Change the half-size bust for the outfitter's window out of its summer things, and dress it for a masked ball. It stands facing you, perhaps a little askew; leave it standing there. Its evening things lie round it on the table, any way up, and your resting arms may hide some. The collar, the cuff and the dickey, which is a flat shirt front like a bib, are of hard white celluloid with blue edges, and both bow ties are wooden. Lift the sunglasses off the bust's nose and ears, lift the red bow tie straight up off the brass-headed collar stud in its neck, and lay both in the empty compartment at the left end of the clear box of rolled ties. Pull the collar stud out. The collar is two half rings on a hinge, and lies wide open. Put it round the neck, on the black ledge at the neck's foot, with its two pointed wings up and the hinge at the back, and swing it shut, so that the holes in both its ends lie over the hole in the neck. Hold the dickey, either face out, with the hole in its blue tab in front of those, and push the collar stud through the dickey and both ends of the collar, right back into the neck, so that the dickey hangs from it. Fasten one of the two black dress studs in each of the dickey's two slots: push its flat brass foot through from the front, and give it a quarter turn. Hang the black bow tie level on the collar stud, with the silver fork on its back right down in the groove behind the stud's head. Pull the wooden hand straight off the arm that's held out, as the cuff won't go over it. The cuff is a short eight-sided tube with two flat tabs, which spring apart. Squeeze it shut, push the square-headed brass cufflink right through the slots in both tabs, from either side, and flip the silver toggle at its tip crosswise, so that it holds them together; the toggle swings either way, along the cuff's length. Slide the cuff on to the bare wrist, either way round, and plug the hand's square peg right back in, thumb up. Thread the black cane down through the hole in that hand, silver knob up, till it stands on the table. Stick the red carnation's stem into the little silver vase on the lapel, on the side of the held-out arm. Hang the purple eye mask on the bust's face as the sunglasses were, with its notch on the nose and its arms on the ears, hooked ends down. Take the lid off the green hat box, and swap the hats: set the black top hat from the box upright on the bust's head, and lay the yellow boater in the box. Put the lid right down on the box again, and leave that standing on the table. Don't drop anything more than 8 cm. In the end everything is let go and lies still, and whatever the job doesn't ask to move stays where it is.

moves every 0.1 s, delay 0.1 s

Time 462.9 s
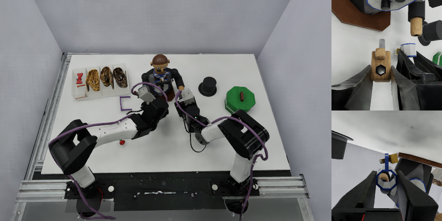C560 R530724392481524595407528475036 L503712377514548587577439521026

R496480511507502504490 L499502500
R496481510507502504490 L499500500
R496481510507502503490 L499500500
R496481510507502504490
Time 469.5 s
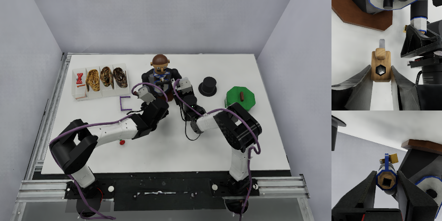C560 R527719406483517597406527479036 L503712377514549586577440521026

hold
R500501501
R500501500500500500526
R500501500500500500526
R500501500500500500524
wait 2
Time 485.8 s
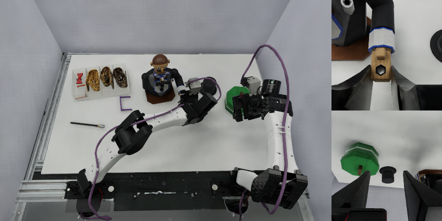C560 R586697359484582555404501471061 L529717396479531593597500522026

L502500500
L502500500
L502499500
L502500499
L502500500
L502500499
L502500499
L501499500
L500499500
L500499500500500499514
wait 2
L500499499500501499492
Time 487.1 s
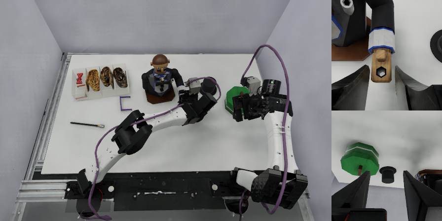C560 R586697359484582555404501471061 L529718396479531593597500522038

L501499498500501499491
L501500497500501500492
L500501497
L499501497
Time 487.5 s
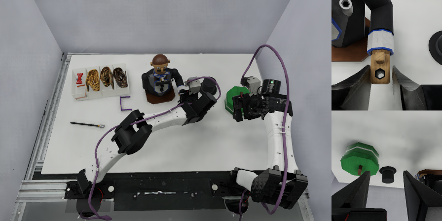C560 R586697359484582555404501471061 L529717397479531593597498522030

L499501497
L499501497500500501520
L499499497500500501520
L502496494500500500515
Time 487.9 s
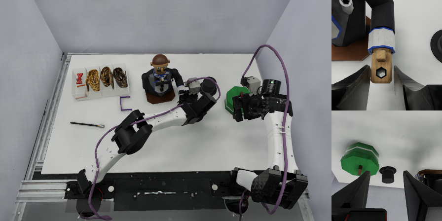C560 R586697359484582555404501471061 L529718397479531593597499522041

L503494490
L502493488
L502492485
L502489481
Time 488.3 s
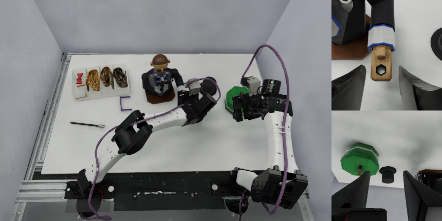C560 R586697359484582555404501471061 L529719395479532593598500522049

L500487481
L497486484
L496483487502497500500
L495483489503497500500
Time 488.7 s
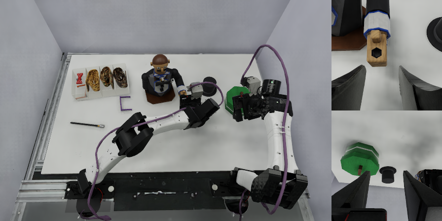C560 R586697359484582555404501471061 L532719390481534592598500520049

L495483490503497500500
L496482490503497500500
L496481489503497500500
L496481490503497500500
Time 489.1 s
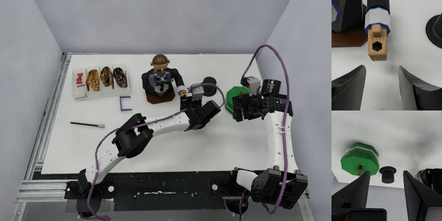C560 R586697359484582555404501471061 L532719388481534592598500520049

L496482493503497500500
L495482496504497499500
L495481499504497499500
L495481499504497499500
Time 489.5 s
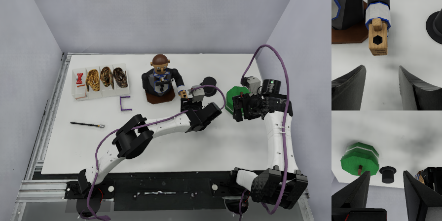C560 R586697359484582555404501471061 L532719386481534592598501520049

L495482499504497499500
L495483499504497499500
L496485499503497500500
L497490499
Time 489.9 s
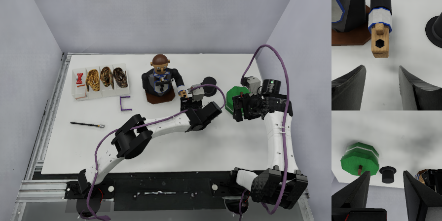C560 R586697359484582555404501471061 L532716386480532593598499521049

L499496499
hold
L502498501
L503499502
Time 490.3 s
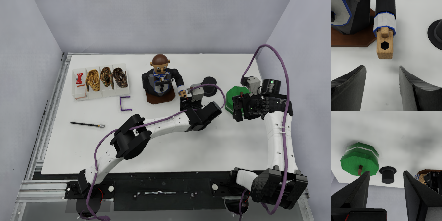C560 R586697359484582555404501471061 L531714386478531593597500523049

L502502501
L501503501
L501504501
L501504500
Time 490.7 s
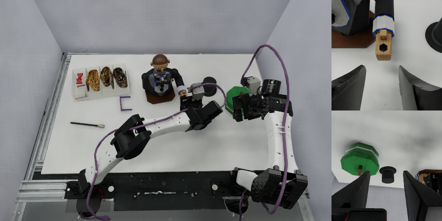C560 R586697359484582555404501471061 L531713386479530593597499523049

L501504500
L501505500
L500505500
L500505500
R496501500 L496505499498501500500
R491502499501500501500 L491505498
R482503499 L482503495496501501500
R474505498502500502500 L475500491494501501500
R464509495503499502500 L468488488493502499500
R459512493503500502500 L461481487492503498500
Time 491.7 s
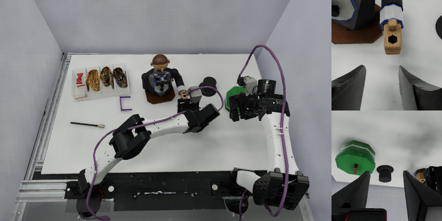C560 R581697359482581556405500470061 L527716383478533592597504522049

R463511494503501502500 L460483488491502498500
R463511496503502502500 L458487492490502499500
R464511497503503502500 L457494494489503501500
R460513496503502502500 L452500492487504504500
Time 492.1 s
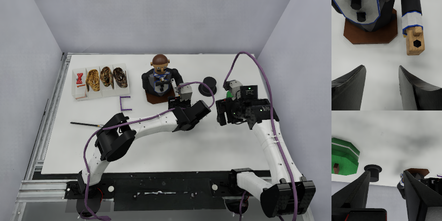C560 R568699356478580557406499466061 L516710380479538590598503521049

R470510497502502502500 L462502494489504504500
R471509498503503502500 L464498497489504503500
R470510499503503501500 L463498498489505503500
R462513497503502501500 L455500497487505504500
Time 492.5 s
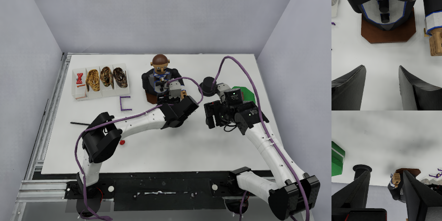C560 R556701355476578557407498464061 L505708380479545587598506520049

R469512497 L463500497489504503500
R472513499503503501500 L463498498489505502500
R470514499503503501500 L462500497488506503500
R462515497504502500500 L454503497486506504500
